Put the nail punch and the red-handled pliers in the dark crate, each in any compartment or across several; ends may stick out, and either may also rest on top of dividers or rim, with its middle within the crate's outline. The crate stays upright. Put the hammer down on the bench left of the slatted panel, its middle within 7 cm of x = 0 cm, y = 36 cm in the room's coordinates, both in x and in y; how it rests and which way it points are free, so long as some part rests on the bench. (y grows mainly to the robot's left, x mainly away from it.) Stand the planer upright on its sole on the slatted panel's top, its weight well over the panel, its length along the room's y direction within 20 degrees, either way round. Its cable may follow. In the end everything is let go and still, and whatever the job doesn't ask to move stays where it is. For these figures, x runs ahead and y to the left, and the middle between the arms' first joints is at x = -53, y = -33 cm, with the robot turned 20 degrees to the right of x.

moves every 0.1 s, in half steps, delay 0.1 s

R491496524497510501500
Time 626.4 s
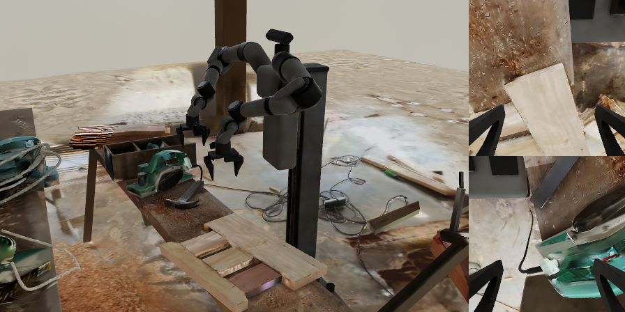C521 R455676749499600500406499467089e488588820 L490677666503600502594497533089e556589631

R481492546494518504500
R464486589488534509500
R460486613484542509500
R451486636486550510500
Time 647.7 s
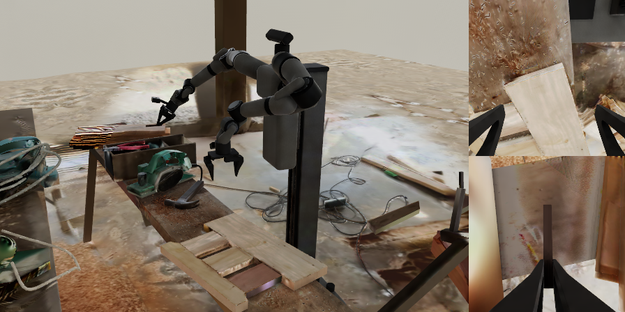C521 R401681852439577482471500596008e496590828 L490677666503600502594497533089e556589631

R539432450509496486492
R551452429511490474492
R557476425517488466492
R563496419518486462492
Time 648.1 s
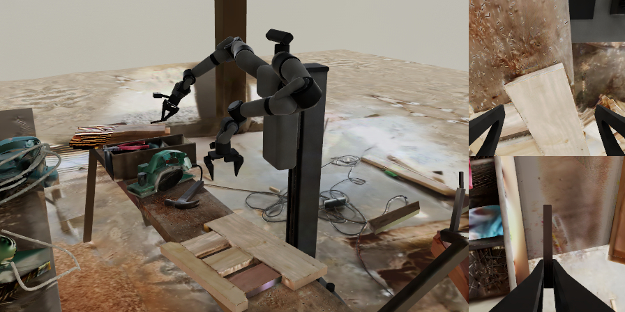C521 R411672840452586485468499595008e502579829 L490677666503600502594497533089e556589631

R565498415518486462492
R562498416518486462492
R557498412517484464492
R541528421513486471492
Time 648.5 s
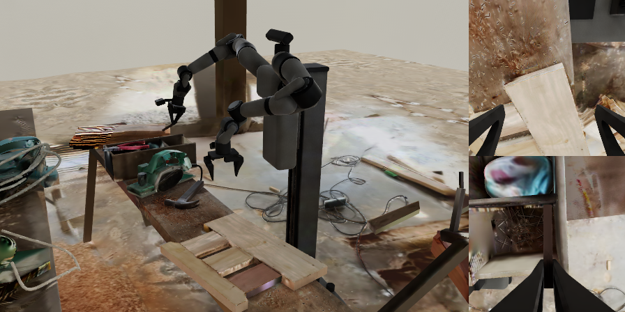C521 R426673824481598493460499592008e502576828 L490677666503600502594497533089e556589631

R529558438510488478492
R515586469506494489492
R507604487
R503608503
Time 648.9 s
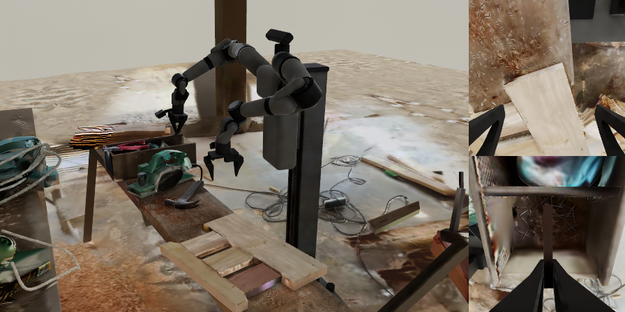C521 R430683814493600498454499589008e497583827 L490677666503600502594497533089e556589631

R502602501
R500576494
R499552496
R496530499
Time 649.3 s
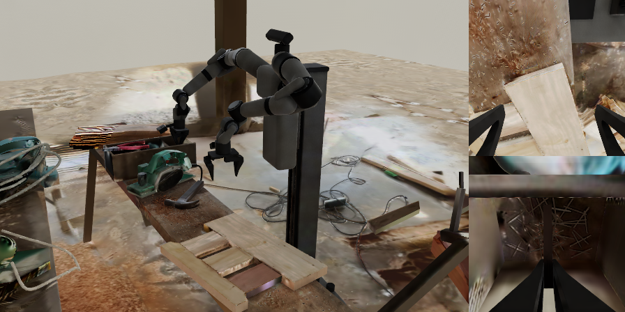C521 R432700814495600498455500589008e492593826 L490677666503600502594497533089e556589631

R493518502
R494510500499498502514
R494506500499498502514
R494504498499498502513
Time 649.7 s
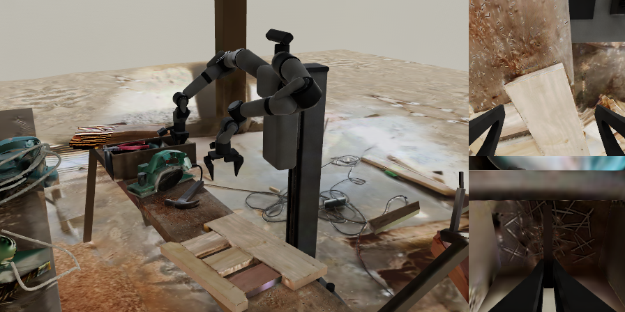C521 R432702814495600498454499589014e492595826 L490677666503600502594497533089e556589631

R494504498
R494504498
R497504497
hold
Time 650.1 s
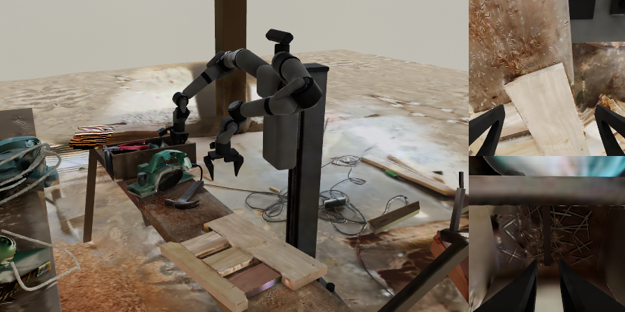C521 R431703814494600498454499589021e492595825 L490677666503600502594497533089e556589631

hold
hold
hold
hold
R500478500 L483510517508508501462
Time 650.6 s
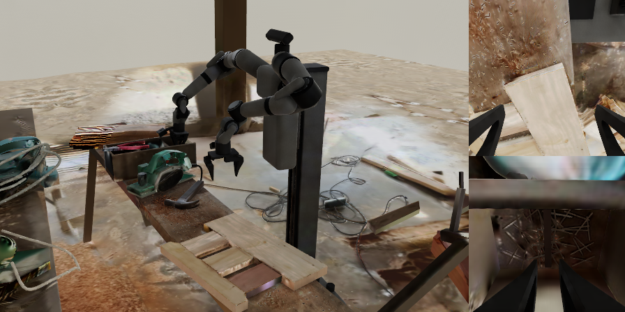C521 R431703814494600498454499589021e492595825 L490677666503600502594497533089e556589631

R500456500 L466520535516514502462
R501422503 L440534561527526501476
R502396507 L430546583537534498500
R502390507 L421550595542538500500e428572510
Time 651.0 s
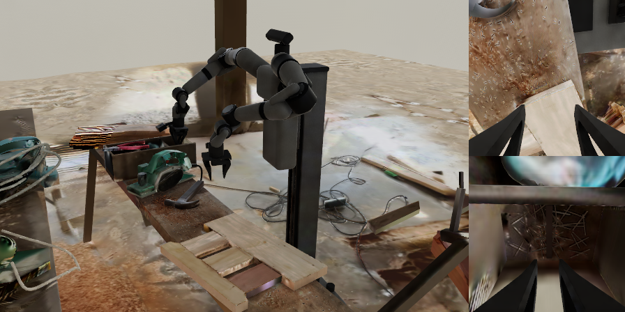C521 R430694813494600498453499588021e493590826 L481681673502599514598495519050e551595631

R504396506 L423550598542538500500e427578519
R507422505 L419546594542538500500
R506442502 L419546596542538500500
R504470501 L428548593540536500500
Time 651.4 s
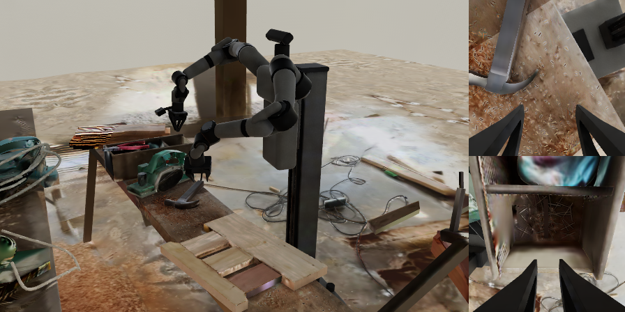C521 R430677814493600498453499588021e498581827 L467690688508593537600494495051e538609634

R507488498 L432546590538534501500
R506496500 L447532570527526501500
R506496500 L463520555519518500500
R506496500 L485508531510510501500
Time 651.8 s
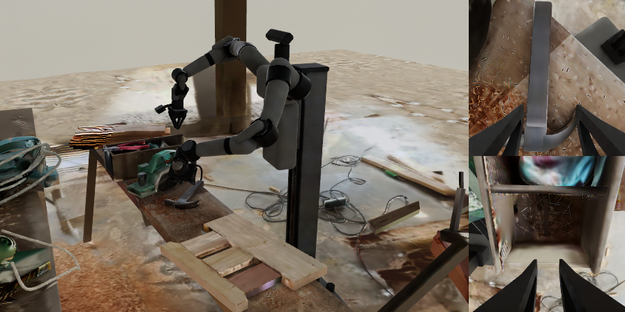C521 R430674814493600498453499588021e499579827 L452699704518581556596498471051e524627645

R506496500 L492502510
R504498499
hold
hold
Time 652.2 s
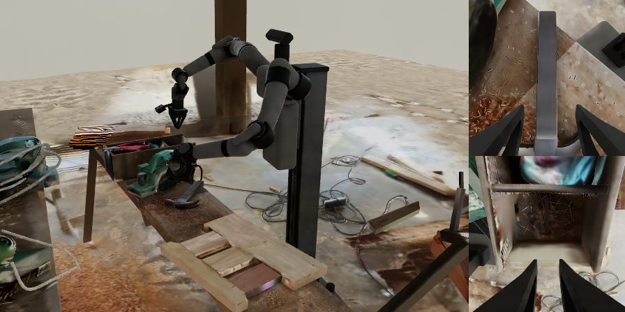C521 R431674814494600498454499589021e499579827 L451700707519579558595500469051e522629648

hold
L501512504
L501524509
L499540515
L498552516
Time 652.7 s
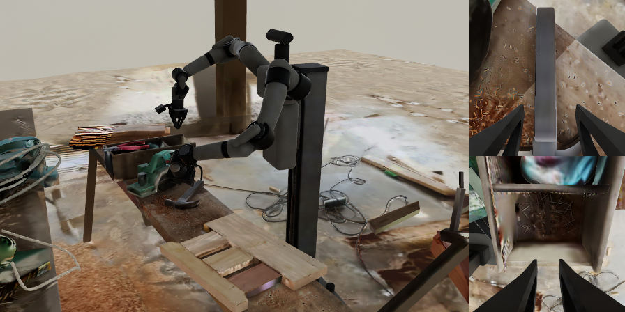C521 R431674814494600498454499589021e499579827 L451703707520579557595499468051e521631649

L497550514
L498542512
L495536507
L494534504
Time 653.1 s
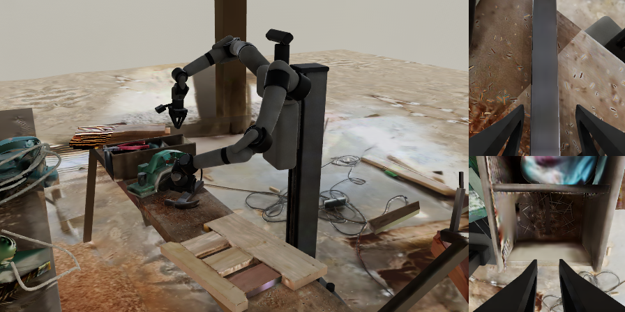C521 R431674814494600498454499589021e499579827 L452712709520579557595499468051e520635654

L496526505
L495518507
L494506506502500501460
L494500504502498501460
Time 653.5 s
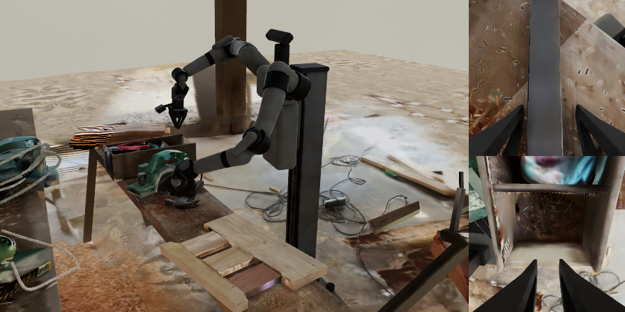C521 R431674814494600498454499589021e499579827 L452717709520579558595499468044e519638656

L497498503500500500462
L499500502500500500469
L499500502500500500469
L499500504500500500469
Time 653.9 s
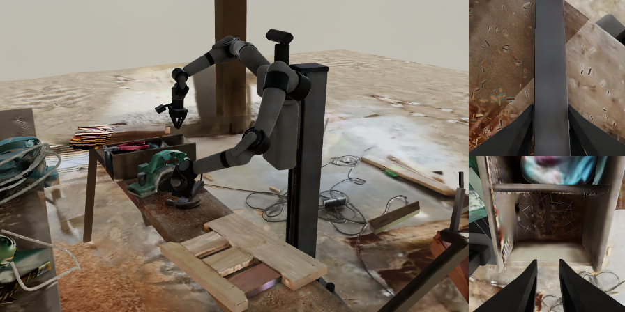C521 R431674814494600498454499589021e499579827 L451717709520579558595499468031e519638656

L499484502
L502470501
L504442495
L499414491
L491404490
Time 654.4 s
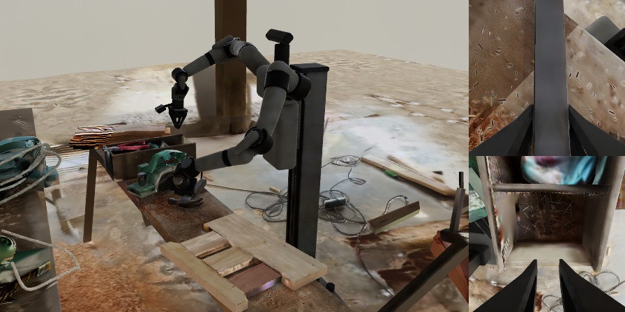C521 R431674814494600498454499589021e499579827 L454713708522579557595497468031e521635653

L493410491
L499436496
L501456496
L499474502
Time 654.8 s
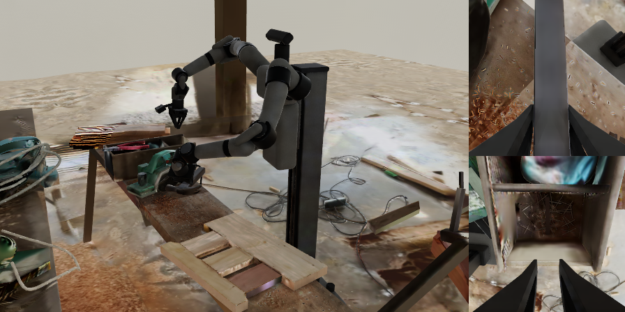C521 R431674814494600498454499589021e499579827 L453699706520580557595499469032e523629647

L499482504
L496484505
L495484507
L495484507
L495484507
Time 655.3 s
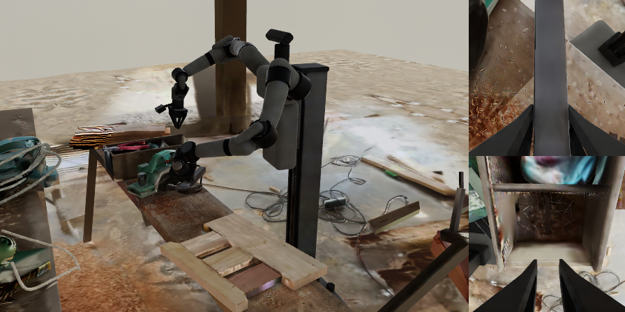C521 R431674814494600498454499589021e499579827 L454699706520580557595498469032e524628646

L496488505
L497494503
L499496502
hold
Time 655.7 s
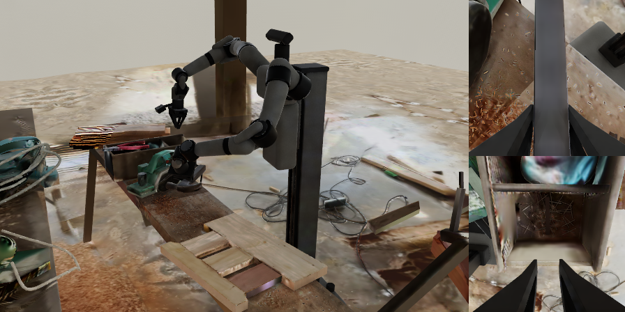C521 R431674814494600498454499589021e499579827 L453697707520579557595499468032e523627646

hold
hold
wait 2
L515498476500486500490
L531494449499472502490
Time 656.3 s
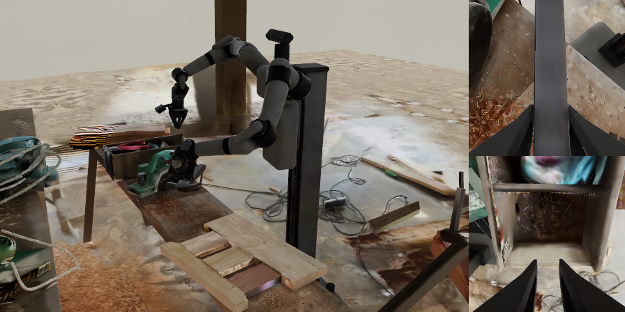C521 R431674814494600498454499589021e499579827 L454696707520579558595499469032e525626645

L554498403497450501490
L573504367494434498490
L587506353493426495490
L586502354492424497490
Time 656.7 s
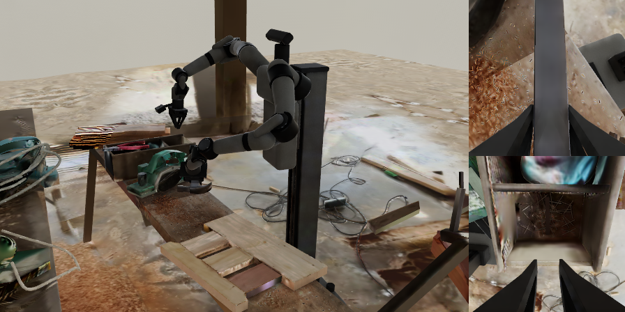C521 R431674814494600498454499589021e499579827 L461693694501579562600501497032e540618635

L587498359494424498490
L585496363494424498490
L587498357494424498490
L587498359494428500490
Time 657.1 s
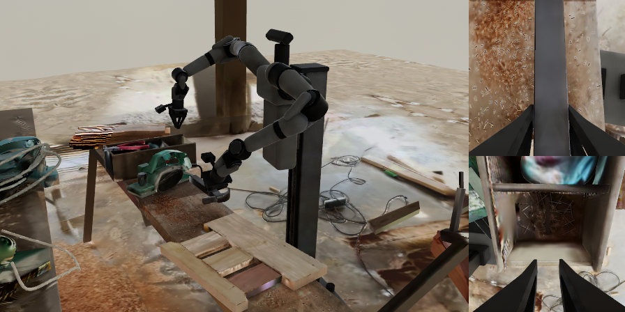C521 R431674814494600498454499589021e499579827 L479691664468581550584500555032e563597629

L584496360494430500490
L583496362494430500490
L584498360495432502490
L587500353493432502490
